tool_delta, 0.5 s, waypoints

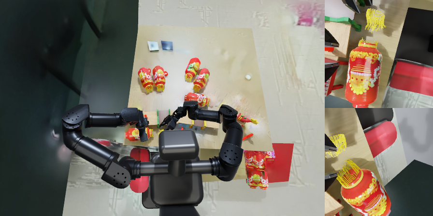R -6 1202 242, -59 69 -41, -77 -33 55, 33. L -143 1086 234, 0 100 0, -98 0 -22, 25. Camera 1326, -1 95 32, 100 1 0

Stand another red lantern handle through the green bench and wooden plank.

R429384453558468455501 L500500500500500500501
